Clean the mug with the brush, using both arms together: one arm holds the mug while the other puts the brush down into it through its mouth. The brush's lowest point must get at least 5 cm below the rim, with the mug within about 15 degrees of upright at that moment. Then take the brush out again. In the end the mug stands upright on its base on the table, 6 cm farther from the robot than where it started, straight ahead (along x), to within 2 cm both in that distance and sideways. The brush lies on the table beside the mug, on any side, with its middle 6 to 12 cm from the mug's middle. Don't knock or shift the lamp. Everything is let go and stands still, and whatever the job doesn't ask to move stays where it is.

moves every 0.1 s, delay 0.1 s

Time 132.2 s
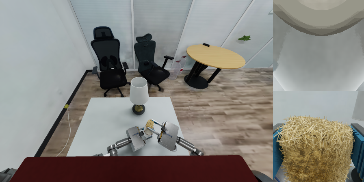C548 R518644308414493550550502587050e609624216 L521689307585535540543501410072e412631241 E500547

R519510528482512488490 L500502500
R520514529482512488490 L500503500
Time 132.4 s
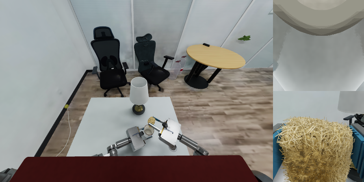C548 R521645313418507557558509581050e614622215 L521689307585535540543500410072e412631241 E500547

R521515530481513488490 L500505501
R520515529481513488490 L500508501499500499490
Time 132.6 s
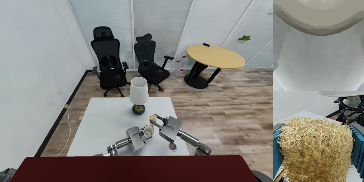C548 R525648320425522562566516573050e621619221 L521690307585535540543500410072e412631241 E500547

R520516528482512487490 L500508500
R519517526482512487490 L500508500
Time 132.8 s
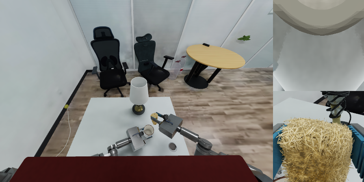C548 R529651325434538565574519564050e628615234 L521691307585535540543499410072e413631242 E500547

R516519522481513488490 L500507500
R512520517481513488490 L500505500
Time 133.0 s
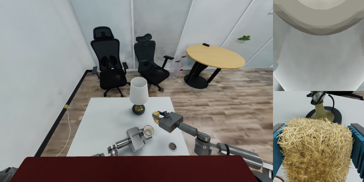C548 R533655331445553564582520554050e631611249 L521693307585535540543499410072e414630243 E500547

R508523511480512488490 L500504500
R504524507481512489490 L500504500
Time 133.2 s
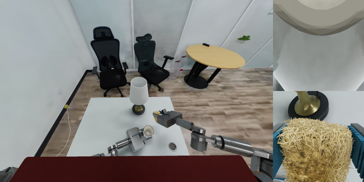C548 R536660334456567560588520542050e627610260 L521694307585535540543499410072e415630243 E500547

R501526503481513489490 L500503500
R499528498481513489490 L500502500
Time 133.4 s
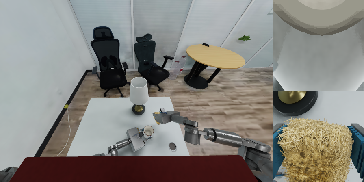C548 R537666335468579553593517531050e620609268 L521694307585535540543499410072e415630243 E500547

R497529495481512489490
R496530494480512489490
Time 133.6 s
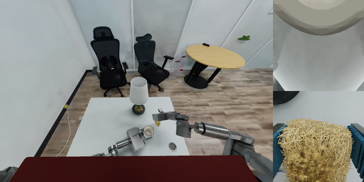C548 R537673334480588543597513520050e611609275 L522694307585534540543499410072e415630244 E500547

R495531495482511490490
R495532495485510491490
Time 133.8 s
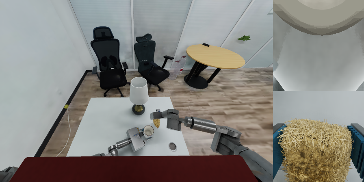C548 R537680334491595531599507509050e601609281 L522694307585534540543499410072e415630244 E500547

R496530496491506495490
R497527498497502499490
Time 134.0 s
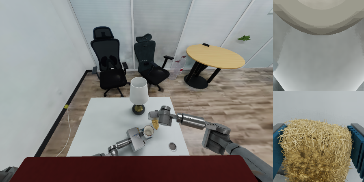C548 R536686333498597522600501502050e593608283 L522694307585534540543499410072e415630244 E500547

R500521500
R500515499
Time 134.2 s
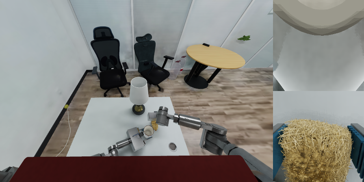C548 R536692332500598520600500501050e590609283 L522694307585534540543499410072e415630244 E500547

R499509500
R500506501
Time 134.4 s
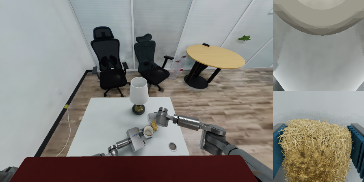C548 R536694332499598520600500501050e590610282 L522694307585534540543499410072e415630244 E500547

R500503500
hold
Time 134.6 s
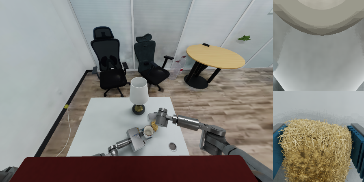C548 R536695332499598520600500501050e589610282 L522694307585534540543499410072e415630244 E500547

hold
hold
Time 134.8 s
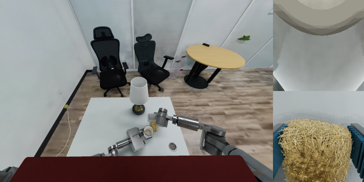C548 R536695332500598520600500501050e589610282 L522694307585534540543499410072e415630244 E500547

R500500500500500500525 L500501500500500500514
R500500500500500500525
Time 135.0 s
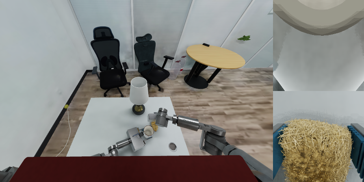C548 R536695332500598520600500501055e589610282 L522694307585534540543499410073e415630244 E500547

R500501500500500500513
R500501501
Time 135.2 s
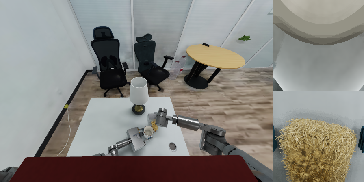C548 R536695332499598520600500501074e589610282 L522693307585534540543499410076e415630244 E500547

R500500500
hold
R500495499 L496500498
R500490498 L492500496
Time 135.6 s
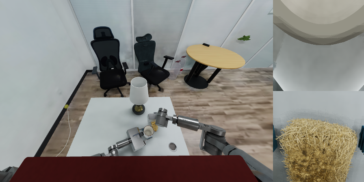C548 R536695332499598520600501501074e589610282 L522693307585534540543499410076e415630243 E500547

R500483497 L486500494
R501478496 L483501492
